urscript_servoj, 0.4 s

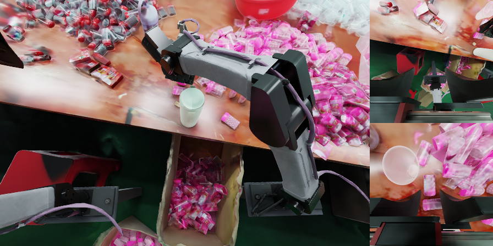R joints 44 136 113 -45 36 54, 431 -8 41, 62 -21 -76, -31 -95 1, 53. L joints 10 85 110 -87 6 10, 276 356 310, 48 -2 -88, -3 -100 1, 87. Camera 52 1 558, 34 -2 -94, -3 -100 1
servoj([0.7626, 2.3782, 1.9647, -0.7782, 0.6222, 0.9482]) # right
rq_move(100) # right
servoj([0.1804, 1.4867, 1.9188, -1.5154, 0.1077, 0.1812]) # left
rq_move(0) # left

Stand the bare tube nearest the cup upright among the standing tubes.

servoj([0.7400, 2.4180, 2.0203, -0.8050, 0.5651, 0.9548]) # right
rq_move(103) # right
